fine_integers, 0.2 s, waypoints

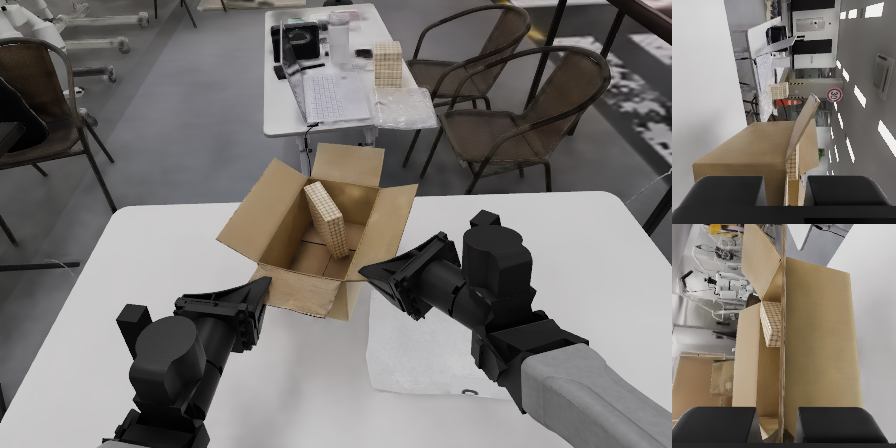R 528 12 198, 75 59 -30, -9 -36 -93, 2. L 514 154 185, 99 -6 -12, 12 -5 99, 4. Camera 157 23 655, 72 6 -70, 5 -100 -3
52778,1193,19792,-18418,6429,-7605,197,51362,15385,18519,13656,12226,11348,374

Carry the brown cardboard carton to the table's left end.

52074,5628,16781,-18509,6277,-6592,0,49604,19764,15958,13739,12987,11539,0
